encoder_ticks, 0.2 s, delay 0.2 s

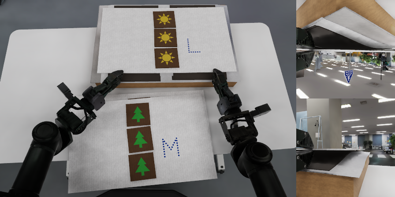R joints -2 -28 13 -80 -116 8 16, 575 -271 97, 97 25 -5, -5 -1 -100, 3. L joints -13 20 -14 -71 103 34 -14, 563 84 97, 76 -65 -5, 6 -1 100, 3. Camera 168 -16 867, 36 0 -93, 1 -100 1
2025,1732,2191,1137,725,2138,2224,3,1900,2274,1892,1242,3222,2430,1885,3

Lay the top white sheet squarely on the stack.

2027,1732,2188,1130,720,2138,2217,18,1896,2274,1892,1248,3224,2436,1881,18
